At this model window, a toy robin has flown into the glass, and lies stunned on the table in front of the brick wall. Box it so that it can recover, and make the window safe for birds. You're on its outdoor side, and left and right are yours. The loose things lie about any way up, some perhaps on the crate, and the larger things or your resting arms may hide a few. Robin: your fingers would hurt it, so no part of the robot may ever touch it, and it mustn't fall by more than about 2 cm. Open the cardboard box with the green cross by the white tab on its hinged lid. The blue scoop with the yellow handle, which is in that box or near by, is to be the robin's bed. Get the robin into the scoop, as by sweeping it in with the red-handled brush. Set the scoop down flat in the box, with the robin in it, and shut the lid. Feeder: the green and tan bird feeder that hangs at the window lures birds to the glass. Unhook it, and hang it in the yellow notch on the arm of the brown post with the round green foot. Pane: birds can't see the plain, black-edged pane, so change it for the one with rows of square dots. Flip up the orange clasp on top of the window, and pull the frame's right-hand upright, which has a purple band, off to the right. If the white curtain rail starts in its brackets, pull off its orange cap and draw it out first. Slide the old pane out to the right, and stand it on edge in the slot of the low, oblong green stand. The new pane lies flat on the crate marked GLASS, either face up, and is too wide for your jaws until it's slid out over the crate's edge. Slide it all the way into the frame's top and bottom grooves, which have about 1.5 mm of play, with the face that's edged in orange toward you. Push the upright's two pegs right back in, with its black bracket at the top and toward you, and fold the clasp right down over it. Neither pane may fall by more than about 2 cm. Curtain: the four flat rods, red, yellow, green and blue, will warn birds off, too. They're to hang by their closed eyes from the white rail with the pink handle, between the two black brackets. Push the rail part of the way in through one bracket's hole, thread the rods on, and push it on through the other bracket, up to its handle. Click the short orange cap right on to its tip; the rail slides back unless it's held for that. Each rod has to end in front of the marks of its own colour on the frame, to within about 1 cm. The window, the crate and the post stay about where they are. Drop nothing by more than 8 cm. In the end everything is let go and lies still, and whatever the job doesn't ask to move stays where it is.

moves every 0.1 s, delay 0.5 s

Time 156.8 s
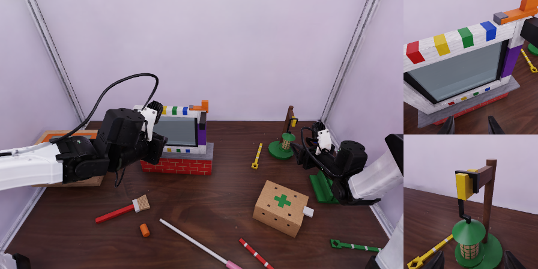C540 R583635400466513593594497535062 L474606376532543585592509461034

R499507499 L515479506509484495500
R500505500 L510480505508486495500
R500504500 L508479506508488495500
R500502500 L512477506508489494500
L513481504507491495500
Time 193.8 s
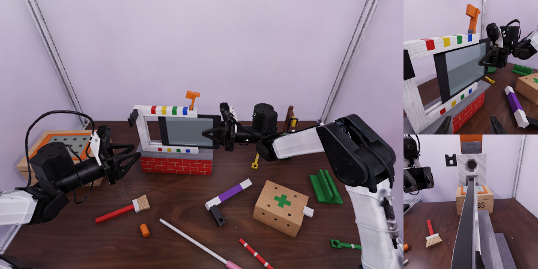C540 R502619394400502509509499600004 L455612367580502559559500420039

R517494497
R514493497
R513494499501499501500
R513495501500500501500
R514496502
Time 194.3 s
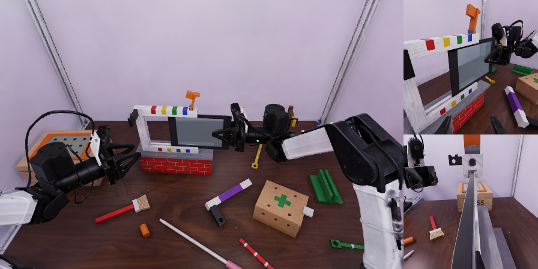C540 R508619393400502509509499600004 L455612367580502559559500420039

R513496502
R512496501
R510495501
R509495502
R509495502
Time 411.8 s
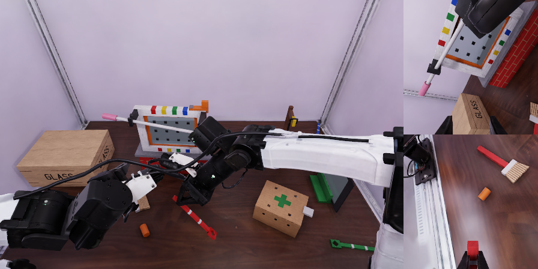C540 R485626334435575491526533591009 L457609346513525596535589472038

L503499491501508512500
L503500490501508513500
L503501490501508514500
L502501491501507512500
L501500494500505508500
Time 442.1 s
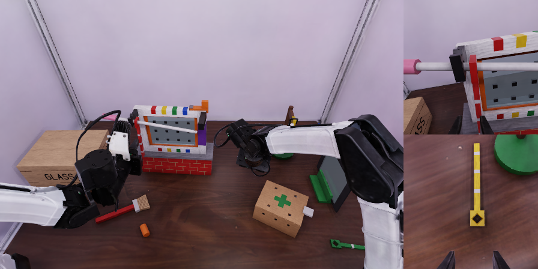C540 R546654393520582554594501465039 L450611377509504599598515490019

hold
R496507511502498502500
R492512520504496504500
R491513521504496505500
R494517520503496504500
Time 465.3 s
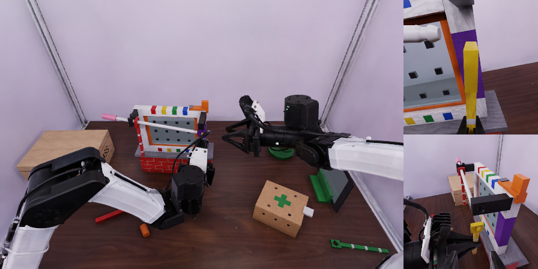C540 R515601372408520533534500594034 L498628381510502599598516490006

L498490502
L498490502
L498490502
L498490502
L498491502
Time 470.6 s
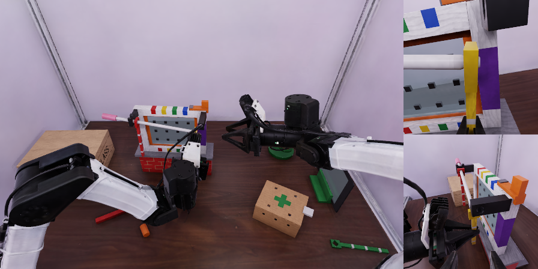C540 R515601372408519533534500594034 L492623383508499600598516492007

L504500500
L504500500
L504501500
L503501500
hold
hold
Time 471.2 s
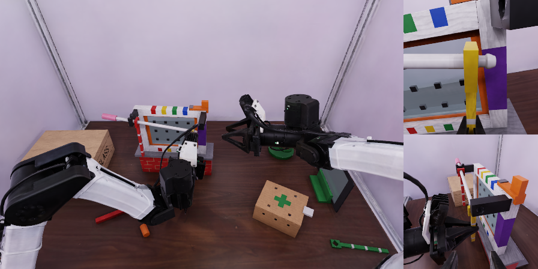C540 R515601372408519533534500594034 L491623383508500600598516492007

hold
hold
hold
L496499500501501499509
L492497501502502498500
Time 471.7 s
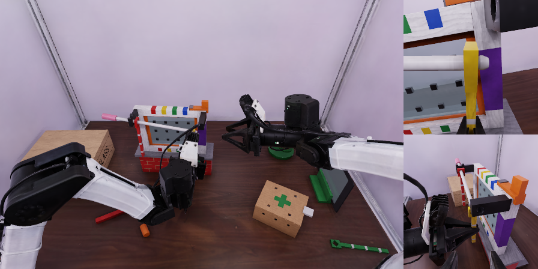C540 R515601372408519533534500594034 L492623383511500599598516490007

L483497501502502498500
L476495502
L470495503
L468495504500500500500
L468496503
L468497503
L469498502
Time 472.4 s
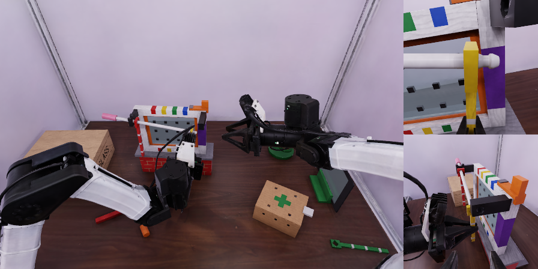C540 R515601372408519533534500594034 L490623383513499599598514487007

L470499502500502501500
L472500502500501501500
L475501502
L480502502500499501500
L487503501
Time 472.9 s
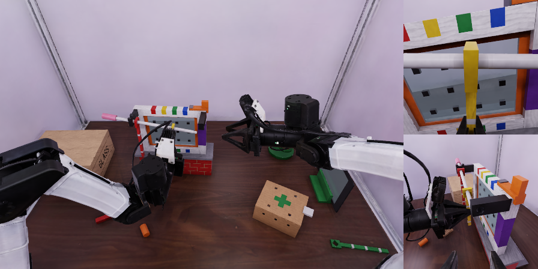C540 R515601372408519533534500594034 L475620385512499599598514488007

L488504501
L489504501
L488504501
L488504501
L489504501499498502500
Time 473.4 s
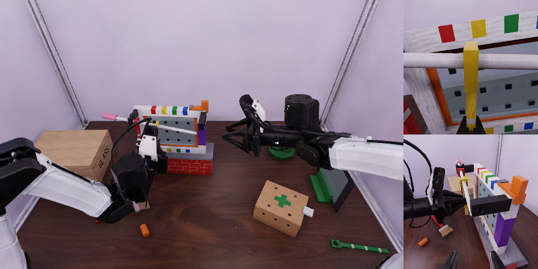C540 R515601372408519533534500594034 L466619385513498599598514488007

L489504501499498502500
L490505501499498502500
L493505501499498502500
L496506500
L498506500
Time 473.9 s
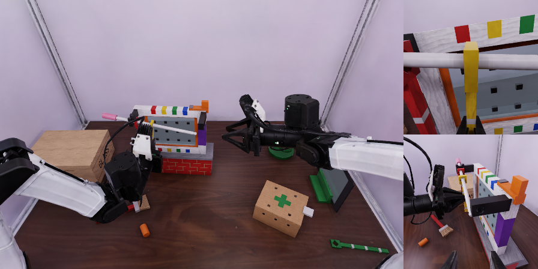C540 R515601372408519533534500594034 L462618386513498599598513488007

L498506500
L498506500
L498506500
L498506500
L498506500
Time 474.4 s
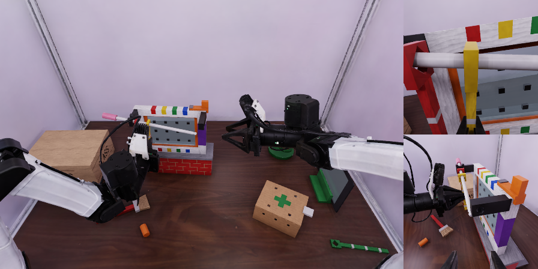C540 R515601372408519533534500594034 L460618386512498599598513489007

L498506500
L499505500
L499505500
L499505500
L499505500
L499505500
L499505500
L499505500
L499505500
L499505500
L499505500
L499505500
L499505500
L499504500
L499504500
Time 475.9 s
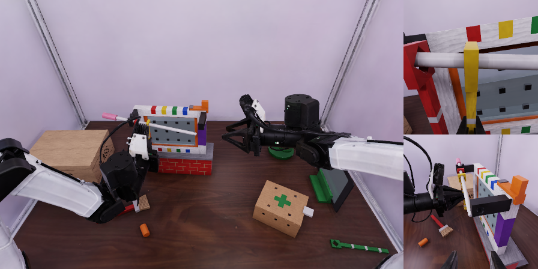C540 R515601372408519533534500594034 L460618386512497599598514489007

L499504500
L499504500
R507510491497498494500 L499503500498500501490
R515520483495497488500 L499501500
R518525478493496486500 L500500500498500501494
R526527474493496484495 L499500500498500501514
R531531472493495483495 L499499500499500501514
R530532473493495484500 L499499500499500501512
R533533470492495484500 L504487501502501497500
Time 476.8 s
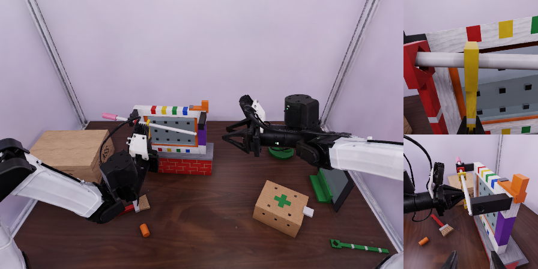C540 R516602371408522533534500594034 L460618386512497599598514489006

R535535467491495483500 L506480502505503494500
R532534469491495484500 L507478502505503494500
R535532468492495483500 L507478502506503493500
R537532468493495482500 L506478502505502493500
R533529473493496484500 L505481502505502494500
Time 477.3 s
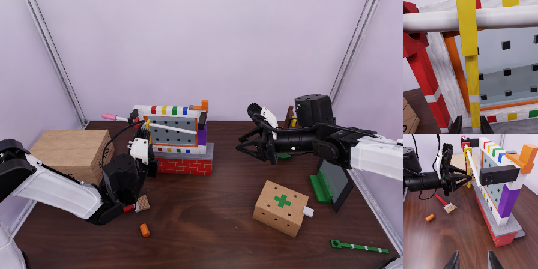C540 R526606363413538531532498595030 L458624386509504600597520491019

R535524472494495484500 L501482491505500494500
R537521470494495483500 L498485481505498495500
R531517476495495486500 L497492481503497496500
R532514475494495486500 L496502477500498500500
R533515474493494486500 L495511478497499503500
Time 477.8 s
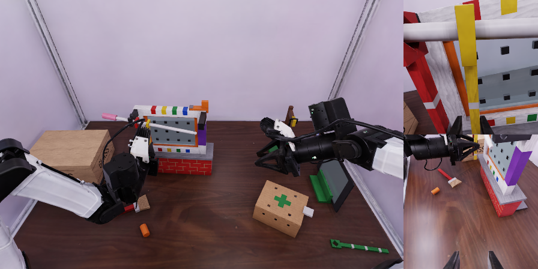C540 R538612354420554527530497595030 L459621386510501600598517490019

R530515477493495487500 L494515480496499504500
R534518476491494486500 L496515483496500505500
R536520476489493486500 L497517486496500505500
R532518479490494488500 L497519488496500506500
R534520478488494487500 L498517491496500506500
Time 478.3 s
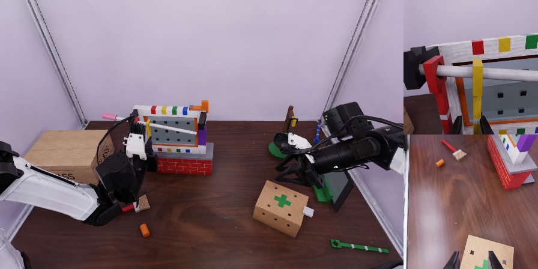C540 R549616347428566521526497596030 L459614382510495599599511491019

R536520476487493486500 L498514493497500505500
R531516479489495488500 L498513494497499505500
R534516479488494487500 L498513494497499505500
R536517477488494487500 L498514494497499505500
R532515480488495489500 L498512495497500504500
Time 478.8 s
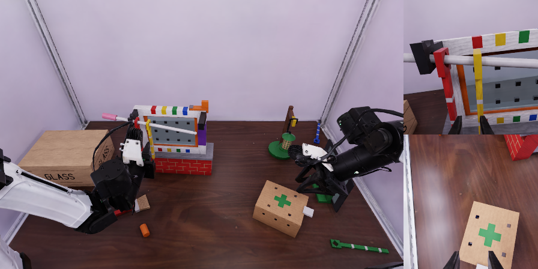C540 R562622341440579513523501597030 L458615378511496599599511489019

R533517477487494488500 L498509498498499504500
R533520474486493488500 L499506499498500503500
R533520474486494489500 L500503500
R536523475485494488500 L500503500
R538525474484493488500
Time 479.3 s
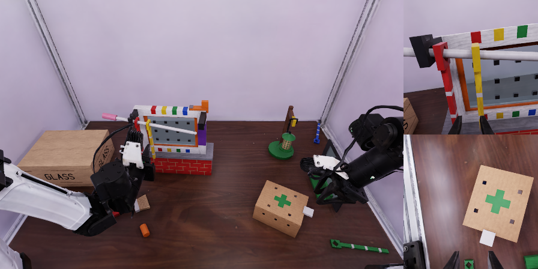C540 R576628337453588505522506597030 L458617376511497599599513489019

R533524474484494489500
R535525479486493489500
R536525483488492488500
R535524486489493489500
R537526488489493489500
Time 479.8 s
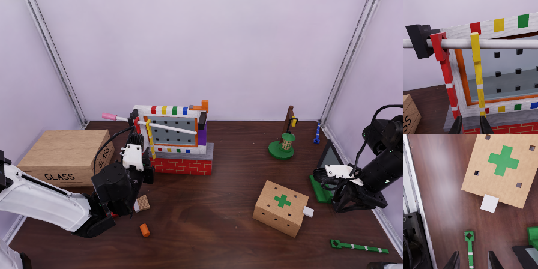C540 R588633334466594498520509598030 L458619376510499599598515490019

R538526489489493489500
R534524488489493490500
R530523487489493491500
R525520486490494493500
R521519485490495495500
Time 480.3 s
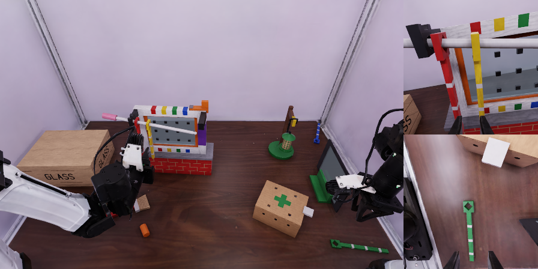C540 R602640332481598490517513598030 L458619376510499599598515490019

R518518485489496496500
R510514485490497498500
R507513485490497500500
R505512484491498501500
R505514483490498501500
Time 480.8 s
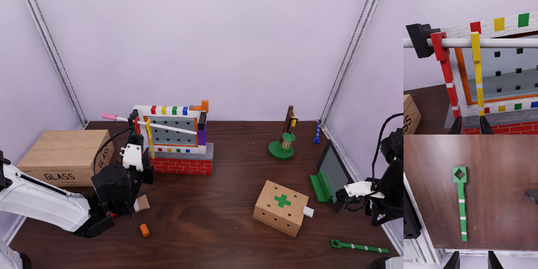C540 R614645332495599485515516598030 L458619376510499599598515490019

R505514483490499501500
R503513483490498502500
R501513483490499503500
R500513482490500504500
R498512482490500504500
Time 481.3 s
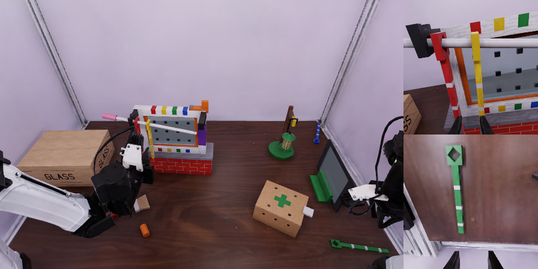C540 R618648332499599483515517597030 L458619376511499599598515490019

R497510483491499504500
R495508484491499503500
R495507484491499503500
R495507483491499504500
R494507483491499504500
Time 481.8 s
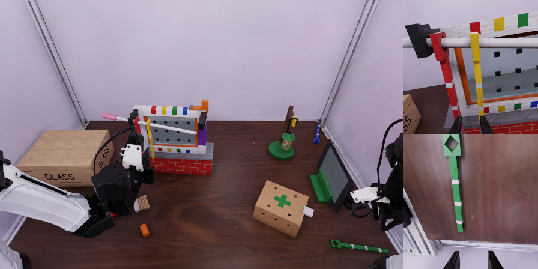C540 R621650331499598481515519597030 L458619376511499599598515489019

R495506484492499503500
R496503488494499502500
R497500491496500502500
R498499495
R499499496
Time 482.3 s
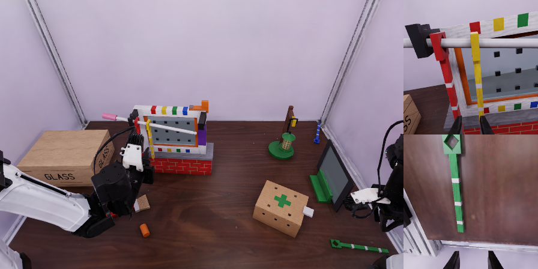C540 R620651330498598478515522597030 L458619376511499599598515489019

hold
hold
hold
hold
hold
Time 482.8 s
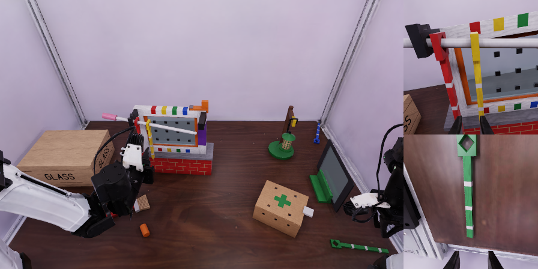C540 R619652327496596473514527595030 L458619376511499599598515489019

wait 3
R503511504503500498500
R505522506506500497500
R505522507506500496500
R504522504505501497500
R503518503504501498500
R501519498
R502518499
R503516502503500498500
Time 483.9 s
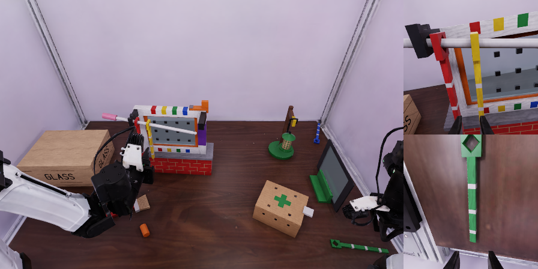C540 R619655326496596473514528595030 L458619376511499599598515489019

R504513505504500498500
R503512504503500499500
R502510502501500499500
R501510500
R500509499500500500500
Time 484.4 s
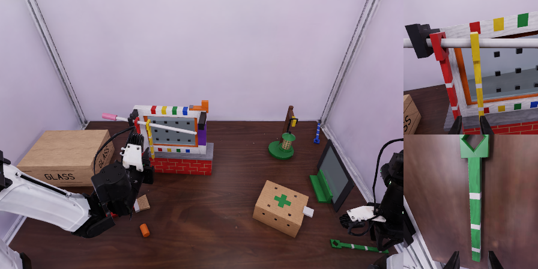C540 R618661323496596473515527595030 L458619376511499599598515489019

R500507500
R501505503
R502504504
R502504504
R502504504
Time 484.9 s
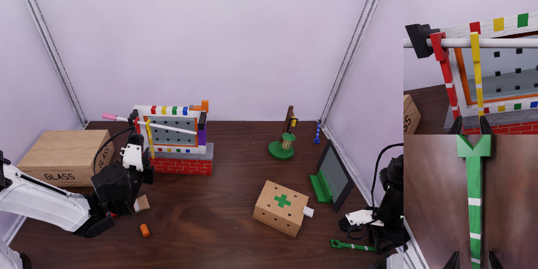C540 R618665322495596472515528595030 L458619376511499599598515489019

R502504504
R501503503
R501502502
R501502502501500499490
R501502502501500499490
R501501501501500499494
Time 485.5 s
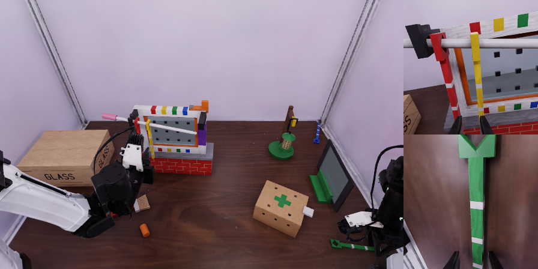C540 R618666322495596472515528595030 L458619376511499599598515489019

hold
hold
hold
R500500501500500500494
R500501500500500500494
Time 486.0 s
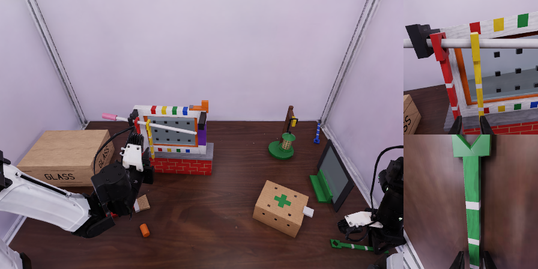C540 R618666322496596473515527595021 L458619376511499599598515489019

R500500500500500500495
hold
hold
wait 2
R499500499499500500486
R499500499499500500486
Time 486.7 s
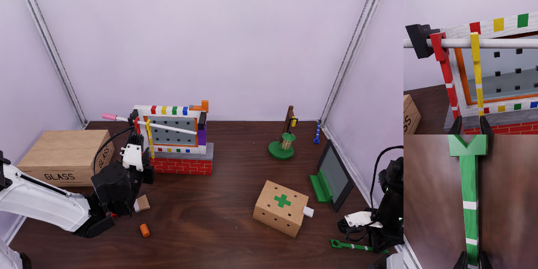C540 R619666323496596474515527595015 L458619376511499599598515489019

R499500499500500500490
R500499499500500500490
R500499499500500500490
R498485496498500501490
R496470493496500502490
R497465495498500501490
R501463502
R503473505502500499490
R502482505502500499490
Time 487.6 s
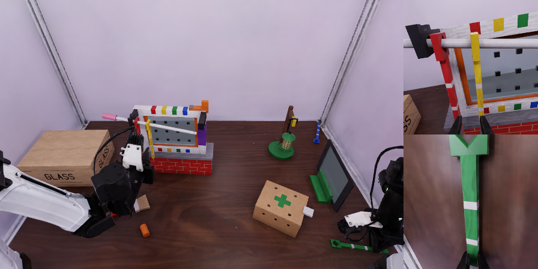C540 R618666322496596473515527595011 L458619376511499599598515489019

R502488504
R502489505
R503490505
R503490506
R503490506
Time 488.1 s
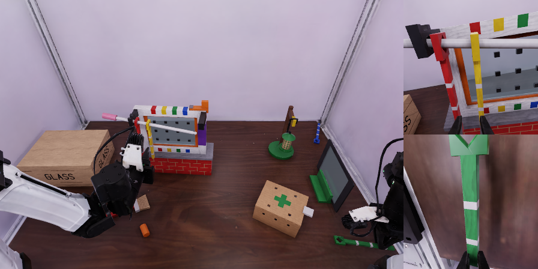C540 R618658321495596471515529595011 L458619376511499599598515489019

R502490506
R502492506
R501495503
R500498501
hold
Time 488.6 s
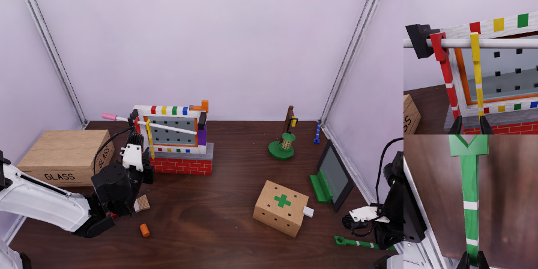C540 R618658321495596471515529594011 L458619376511499599598515489019

hold
hold
hold
R486497506503504506490 L509497498500499495500
R472494510505507511490 L518494495500499490500
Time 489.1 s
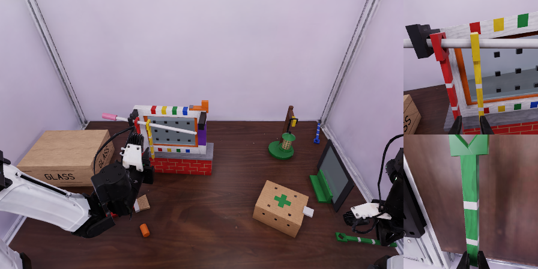C540 R618656322496596473515527595010 L458619376511499599598515489019

R468493511506508513490 L520493495500499489500
R462489513507508515490 L530493491500501488508
R459486513508508516490 L533496487500502489508
R458483515508507516490 L538496484499503489506
R456481514508507517490 L541495482500504488506
R456479512507506517490 L541492482500504488506
R456479511507506518490 L541494482500504488500
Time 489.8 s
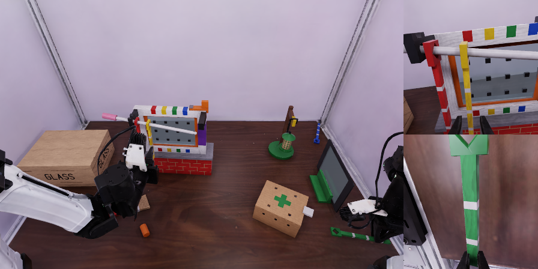C540 R613654324488597478517524595010 L463616374512497599599507488021

R456477510507506518490 L542494481499504489506
R456476511507506519490 L542494481499504488506
R457475511507506519490 L542494481499505488500
R457475517508506519490 L542496481499505489505
R458475522510506519490 L542497480499505490500
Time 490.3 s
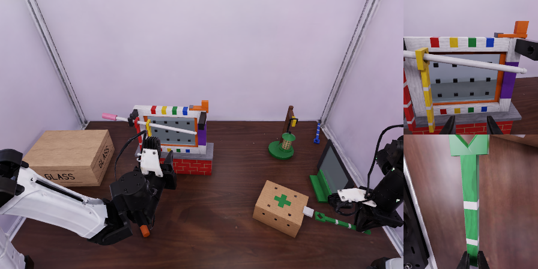C540 R600647329474596488518517597010 L479614366520495598598496480032

R459475526512506519490 L542496480500505490500
R459476532514506519490 L538497481500505492500
R458476538516505519490 L533498483500504493500
R459477540516504519490 L528499485499504495500
R457484543515504519490 L523499488499503496500
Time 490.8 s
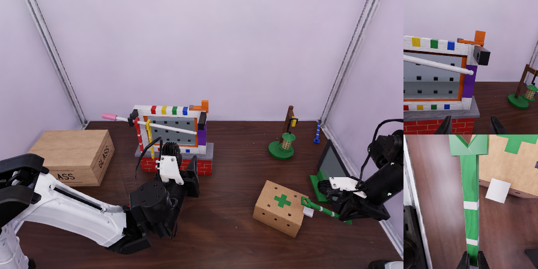C540 R587639333458591498519511598010 L494611358527492596595484472042

R456490543513504520490 L519501490499502498500
R460494539510503518490 L515503492
R459497537509502519490 L511506495
R457498535508501519490 L508506497
R459497531508500518490 L506506498
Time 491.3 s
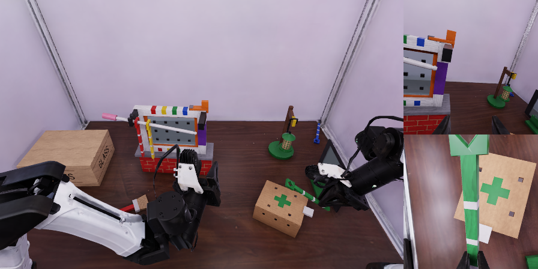C540 R575634341446583510521503598010 L506608351533489594591476466042

R455493530508499519490 L506506499
R454490530509499520490 L506506499
R455490526508498520490 L506506498
R453488522507496521490 L505506498
R451486519507495522490 L504505498
